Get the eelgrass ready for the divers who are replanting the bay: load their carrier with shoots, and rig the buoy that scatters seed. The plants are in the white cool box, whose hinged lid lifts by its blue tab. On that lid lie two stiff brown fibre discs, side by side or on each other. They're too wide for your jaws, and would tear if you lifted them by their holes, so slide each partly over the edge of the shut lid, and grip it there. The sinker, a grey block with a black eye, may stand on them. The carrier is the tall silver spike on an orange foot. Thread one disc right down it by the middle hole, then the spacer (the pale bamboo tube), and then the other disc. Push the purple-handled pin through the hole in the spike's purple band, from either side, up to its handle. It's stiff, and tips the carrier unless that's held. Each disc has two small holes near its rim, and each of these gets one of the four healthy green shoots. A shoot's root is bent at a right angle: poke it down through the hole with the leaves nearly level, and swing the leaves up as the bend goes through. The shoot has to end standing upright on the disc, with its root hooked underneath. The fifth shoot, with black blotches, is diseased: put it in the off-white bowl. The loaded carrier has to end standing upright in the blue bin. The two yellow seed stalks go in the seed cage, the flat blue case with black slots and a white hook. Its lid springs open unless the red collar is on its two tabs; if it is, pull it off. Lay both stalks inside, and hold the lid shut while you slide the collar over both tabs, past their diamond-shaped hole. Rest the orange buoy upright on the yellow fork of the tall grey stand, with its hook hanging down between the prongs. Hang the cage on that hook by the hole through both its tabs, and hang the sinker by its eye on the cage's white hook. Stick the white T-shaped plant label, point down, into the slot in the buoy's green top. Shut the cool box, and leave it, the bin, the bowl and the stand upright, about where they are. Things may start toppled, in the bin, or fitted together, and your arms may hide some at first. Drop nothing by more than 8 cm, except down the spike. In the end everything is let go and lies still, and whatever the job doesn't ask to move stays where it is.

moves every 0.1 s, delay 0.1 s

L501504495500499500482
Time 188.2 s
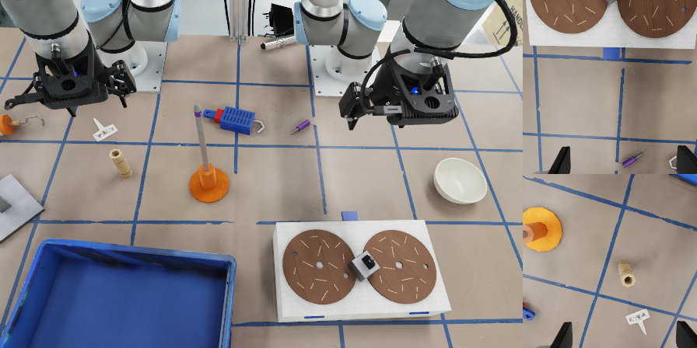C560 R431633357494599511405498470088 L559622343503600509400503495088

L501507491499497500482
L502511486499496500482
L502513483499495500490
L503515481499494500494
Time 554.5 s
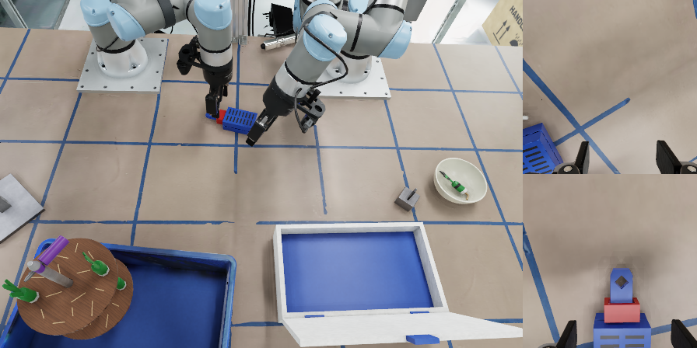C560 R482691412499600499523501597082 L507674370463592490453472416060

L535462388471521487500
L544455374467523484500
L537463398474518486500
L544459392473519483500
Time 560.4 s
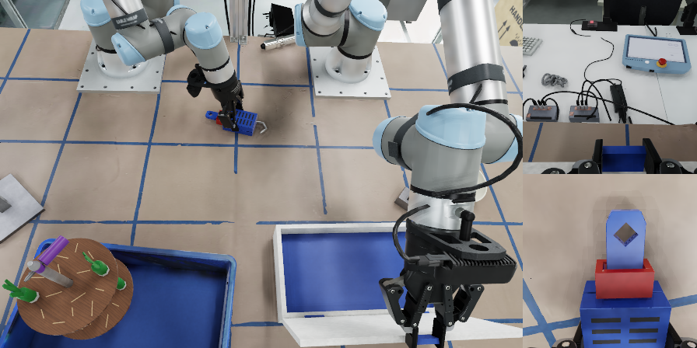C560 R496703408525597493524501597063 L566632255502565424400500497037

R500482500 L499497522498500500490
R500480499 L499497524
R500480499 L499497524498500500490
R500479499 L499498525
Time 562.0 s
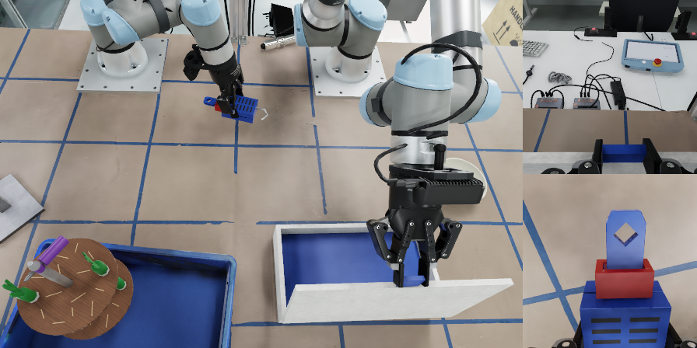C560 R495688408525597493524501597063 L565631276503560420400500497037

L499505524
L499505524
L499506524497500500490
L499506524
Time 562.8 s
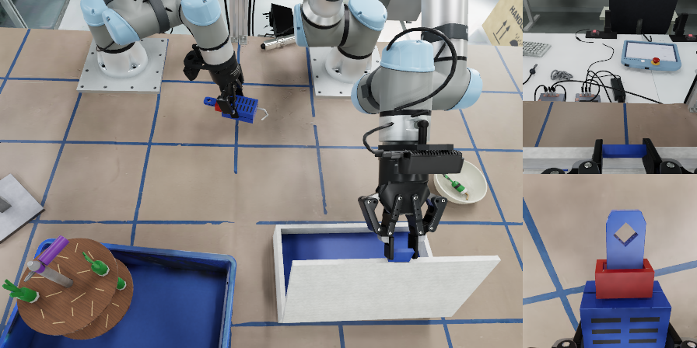C560 R495688408525597493524501597063 L565634287503556417400500497037

L499509523
L499510523497500500490
L499510522
L499511522
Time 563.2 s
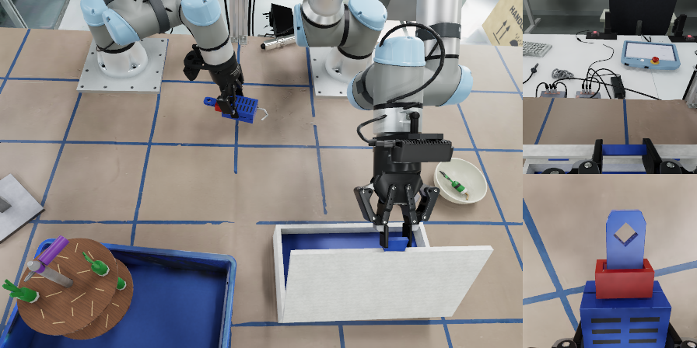C560 R495688408525597493524501597063 L564636293503554416400500496037

L499511521497500500490
L499512521
L499512521
L499513521497500500490
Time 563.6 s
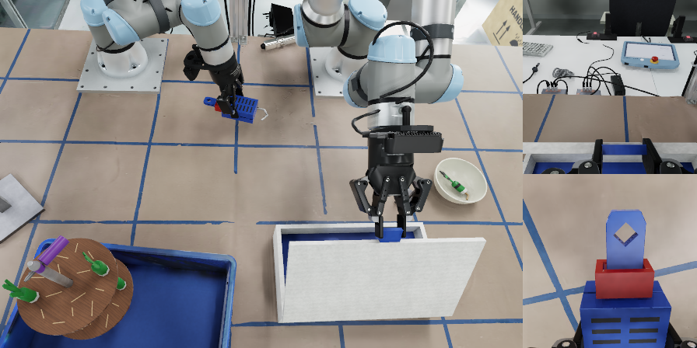C560 R495688408525597493524501597063 L564639298503552415400500496037

L499513520
L499514520
L499514519497500500490
L499515519
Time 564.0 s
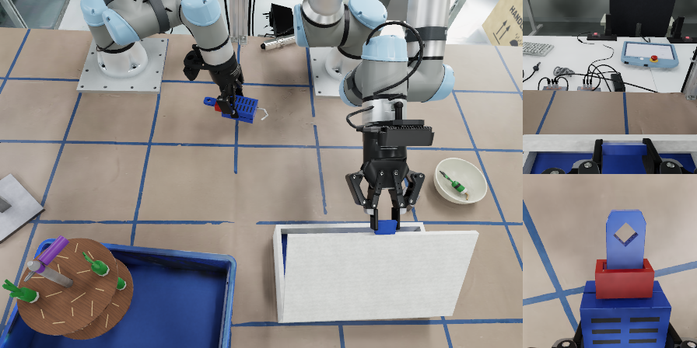C560 R495688408525597493524501597063 L564642302503551414400500496037

L499515518
L499516518497501500490
L499516518
L499517517497501500490
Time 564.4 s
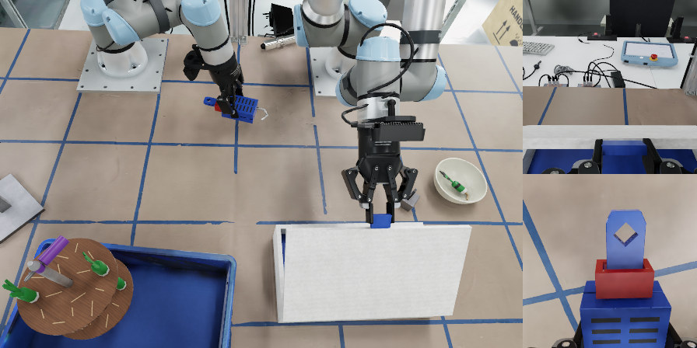C560 R495688408525597493524501597063 L564645307503549413400500496037

L499517517
L499517516497500500490
L499518516
L499519515
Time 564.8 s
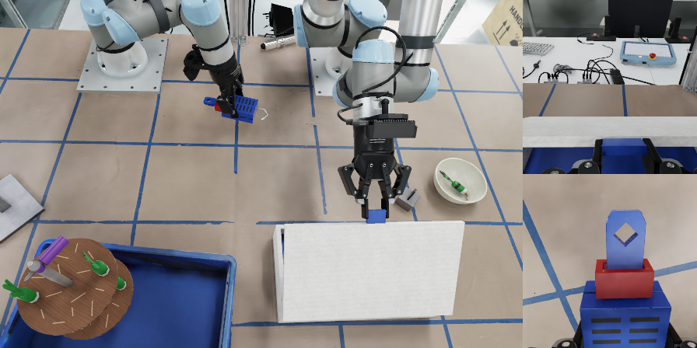C560 R495688408525597493524501597063 L564650311503547412400500497037

L499519515497500500490
L499520514
L499520514
L499520513498500500490
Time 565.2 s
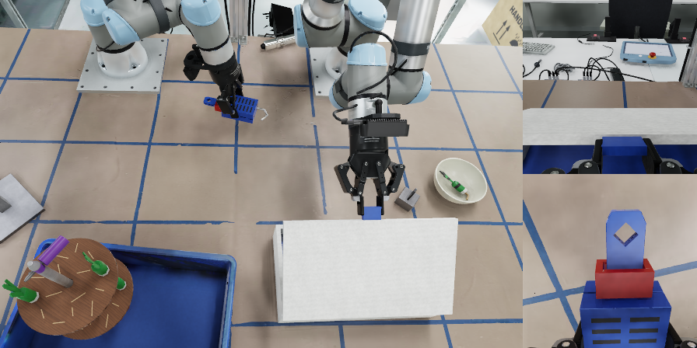C560 R495688408525597493524501597063 L564654314503545411400500497037

L499521512498500500490
L499521512497500500490
L499521511
L499522511
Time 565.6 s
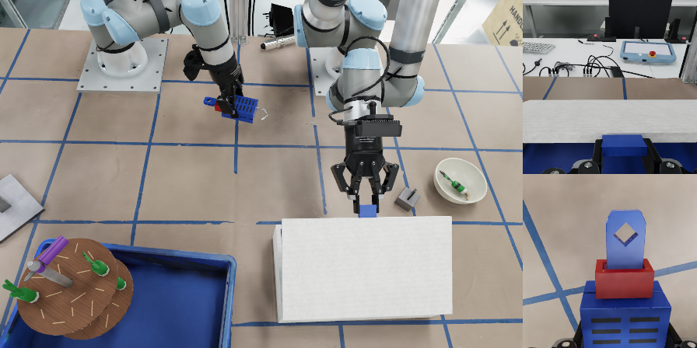C560 R495688408525597493524501597063 L563659317503543410400500497037

L499523510498500500490
L499523510498500500490
L500523509497500500490
L500524509
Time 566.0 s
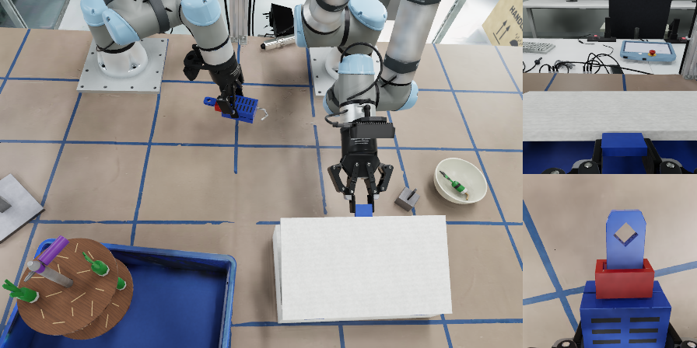C560 R495688408525597493524501597063 L563664319503541409400500497037

L500523508
L500523507498500500490
L500524507498500500490
L500523506497500500490
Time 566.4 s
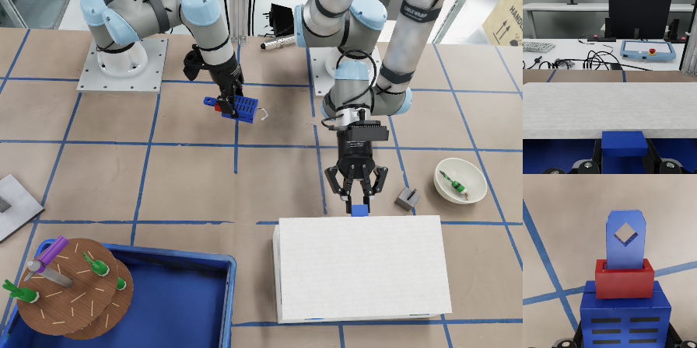C560 R495688408525597493524501597063 L563669321503539408400501497037

L500524505
L500524505
L500524504498500501490
L500523504498500501490
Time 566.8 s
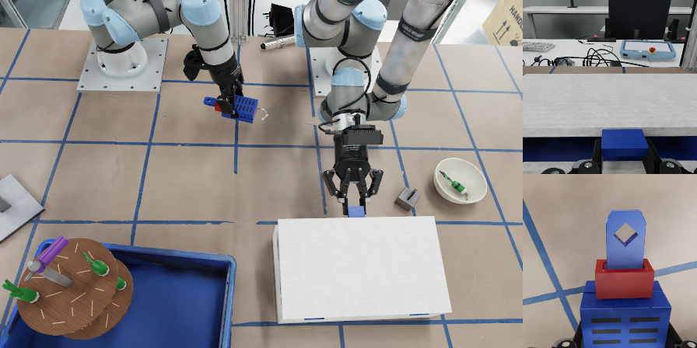C560 R495688408525597493524501597063 L563675323503537407400501497037

L500522503497500500490
L500519502
L500517502
L500512501
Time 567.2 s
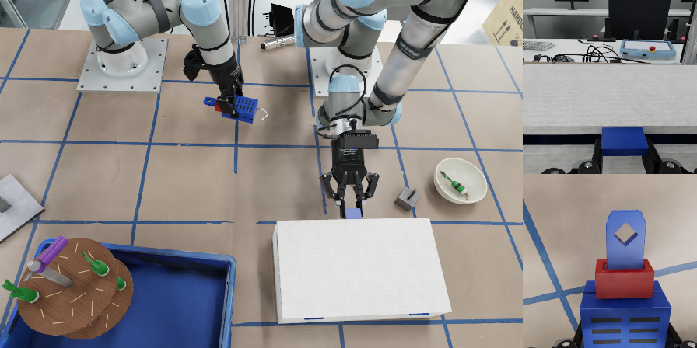C560 R495688408525597493524501597063 L563680324503536407400500497037

L500508501
L501505500499500500518
L501502500500500500518
L501501500500500500518
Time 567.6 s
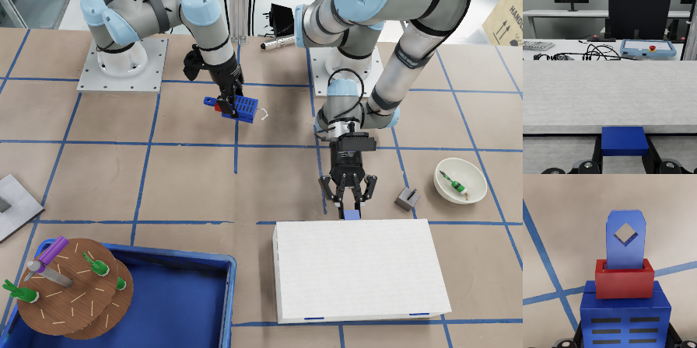C560 R495688408525597493524501597063 L563683324503535406400500497037

L500501500500500500518
L500500500500500500517
hold
hold
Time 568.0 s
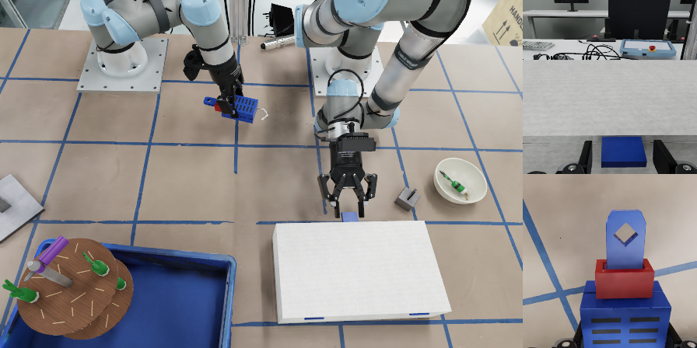C560 R495688408525597493524501597063 L563683324503535406400500497055

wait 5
L500498505
L500496510
L500495513
L500493514
L500492514
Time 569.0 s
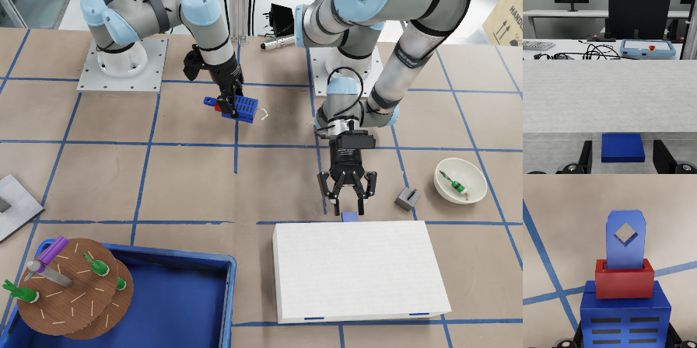C560 R495688408525597493524501597063 L563682326503535406400500497055

L500491513
L500491512
L500490510500500500511
L500490508500500500511
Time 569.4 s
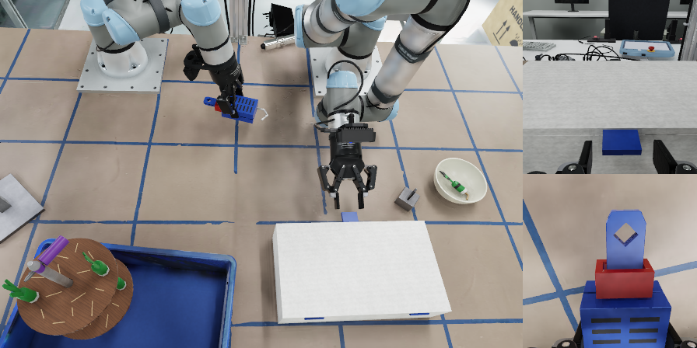C560 R495688408525597493524501597063 L563680329503535406400500497055

L500490507500500500511
L500491505500500500511
L500492505
L500493504
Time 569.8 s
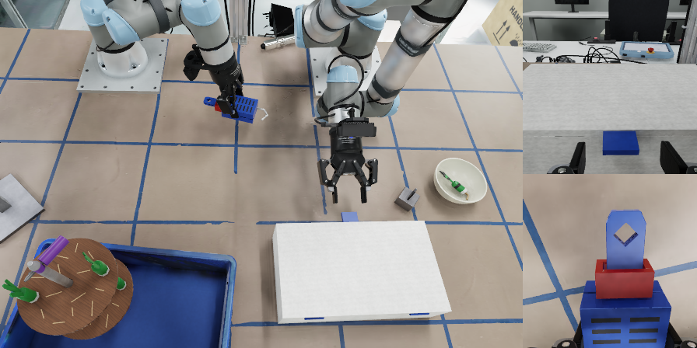C560 R495688408525597493524501597063 L563678331503535406400500497066

L500494503
L500495503
L501495503
L501495503
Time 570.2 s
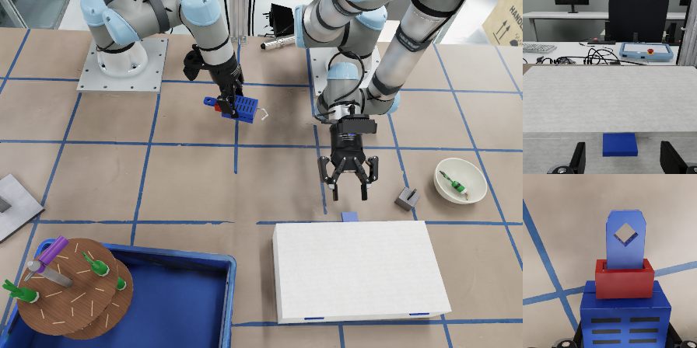C560 R495688408525597493524501597063 L563676331503535406400500497066

L501495502
L500496502
L500496502
L500496502
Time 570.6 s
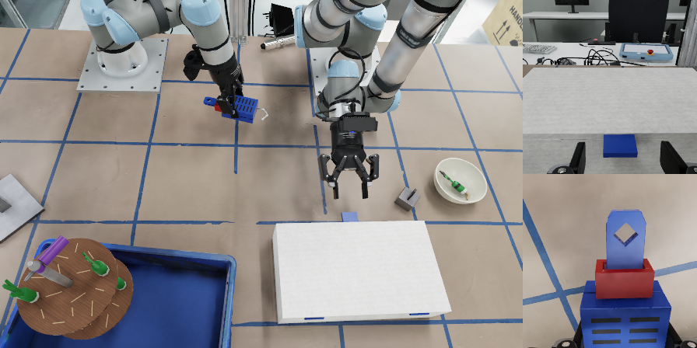C560 R495688408525597493524501597063 L563675332503535406400500497066

L500496502
L500496502
L500496502
L500496502
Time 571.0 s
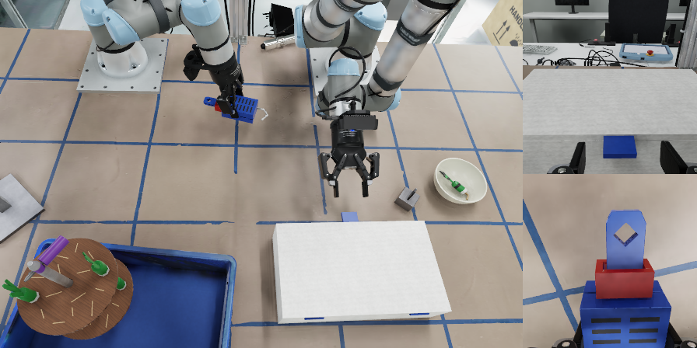C560 R495688408525597493524501597063 L563674332503535406400500497066

L500496502
L500496502
L500497501
L500498501
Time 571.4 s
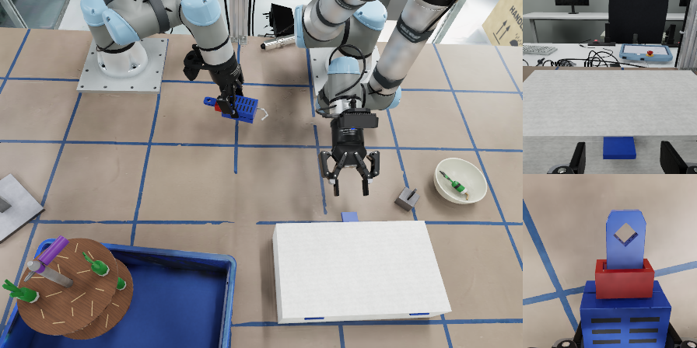C560 R495688408525597493524501597063 L563673333503535406400500497066

hold
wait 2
L505504501501498501500
L518513503505491504500
L537526507509480507500
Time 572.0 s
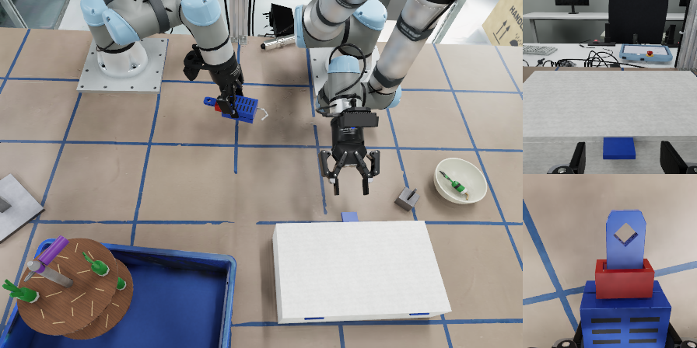C560 R495688408525597493524501597063 L563673333504535406400500496066

L557540515514468510500
L574549526517458511500
L583552538517451510500
L586547548516448506500
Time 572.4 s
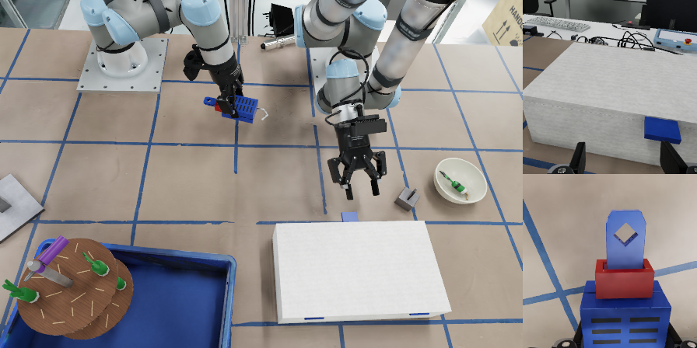C560 R495688408525597493524501597063 L575682336521545413404494473066

L581539554513449503500
L570528553510455499500
L552517544507465497500
L534509530504477497500
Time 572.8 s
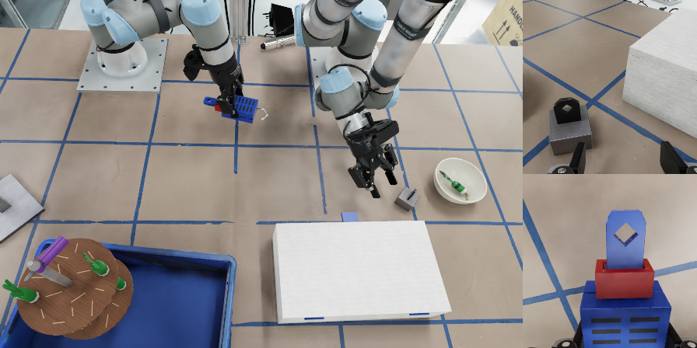C560 R495688408525597493524501597063 L595692347551556435423497436066

L519504518502487498500
L510501509501493499500
L505500504500497500500
L502500502
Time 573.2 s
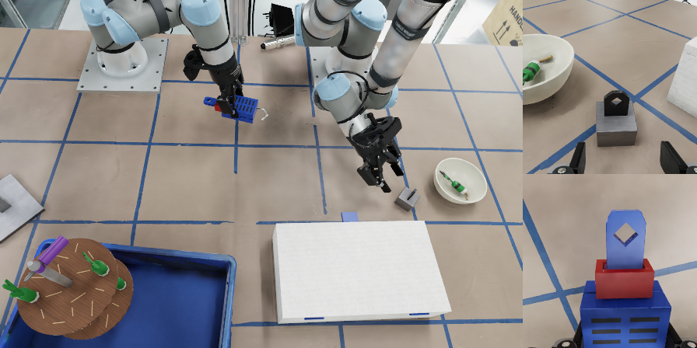C560 R495688408525597493524501597063 L601694353562556445433500425066

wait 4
L504503497
L507506494500499500500
L510509491
L512512489
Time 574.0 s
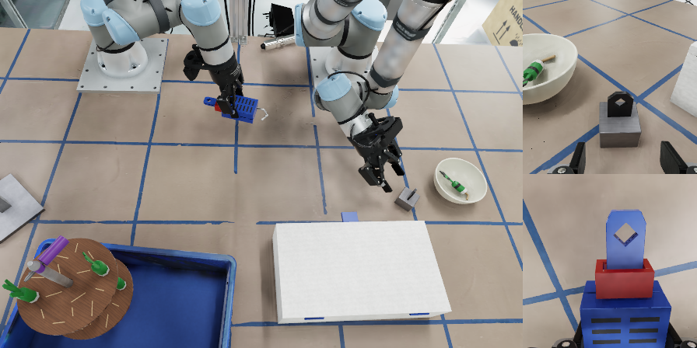C560 R495688408525597493524501597063 L602694353562556445434499425066

L513513488501498499500
L514513488
L514513488
L515513488
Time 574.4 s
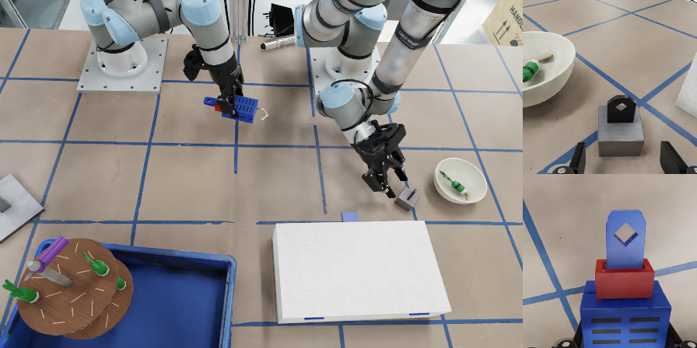C560 R495688408525597493524501597063 L605697350563556446435500424066

L513512489
L512511490
L510510492
L509509493
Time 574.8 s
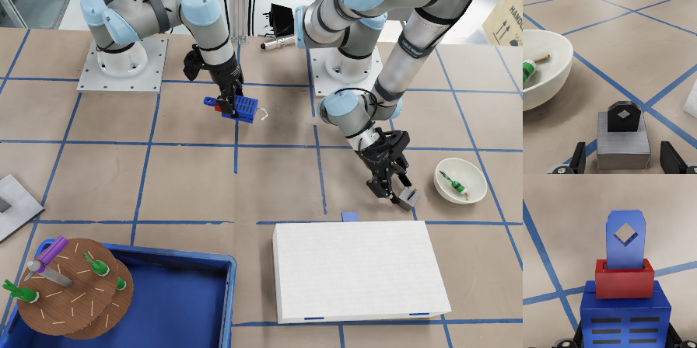C560 R495688408525597493524501597063 L608699347563556447436500423066

L507507495
L504505496
L503503497
L501502498
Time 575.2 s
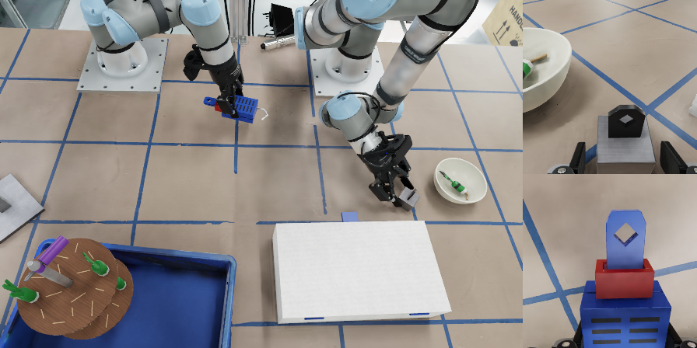C560 R495688408525597493524501597063 L610701346563556447436500423066

L501501499500499500460
L500501500500499500460
L500501500500499500460
hold
